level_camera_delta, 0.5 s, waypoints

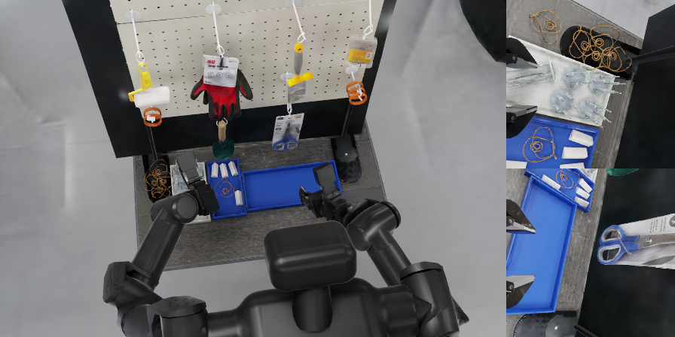R 165 1608 763, -29 66 70, 92 -1 38, 51. L -167 1676 769, -19 89 41, 91 1 41, 44. Camera 1761, 0 89 46, 100 0 0

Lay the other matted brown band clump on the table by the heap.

R500500500500500500499 L590511541522499509501
